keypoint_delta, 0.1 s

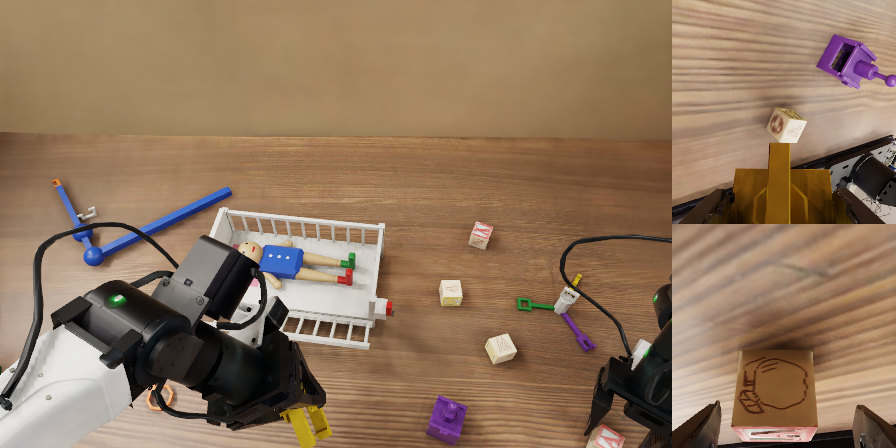R 329 672 155, -30 86 -42, 81 -1 -59, 57. L -59 553 171, 59 81 -5, 80 -57 16, 39. Camera 703, -3 80 61, 100 4 0

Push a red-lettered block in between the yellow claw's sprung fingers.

R499500502496501506504502501 L500500500490507498510493502
